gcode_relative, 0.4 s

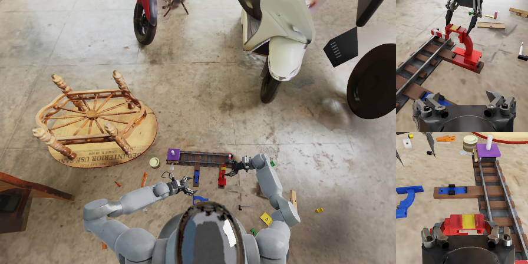R 486 -149 141, 5 70 -71, 100 -7 0, 73. L 380 52 151, 30 -64 -70, -91 -42 0, 89. Camera 46 17 1541, 47 1 -88, 0 -100 -1

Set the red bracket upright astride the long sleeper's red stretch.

T1 G91 G1 X-0.2 Y0.6 Z-7.3 A0.0 B0.0 C0.2 S31.9
T2 G91 G1 X0.0 Y0.0 Z0.0 A0.0 B0.0 C0.0 S89.0
